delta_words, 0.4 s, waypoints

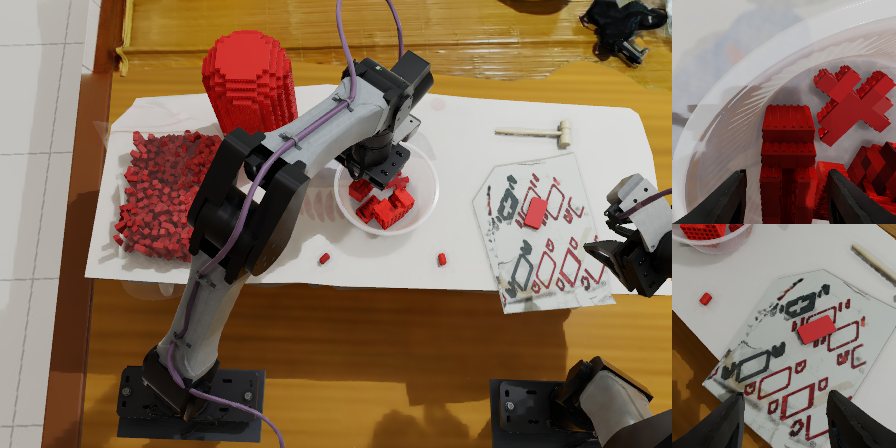R 346 759 245, -45 77 46, 72 1 69, 42. L 42 889 395, -2 100 -2, 80 0 -60, 41. Camera 933, -1 94 33, 100 1 0

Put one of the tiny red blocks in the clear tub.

R right 1 near 1 tipaway 0 L left 4 up 53 away 13 tipaway 0 open 1
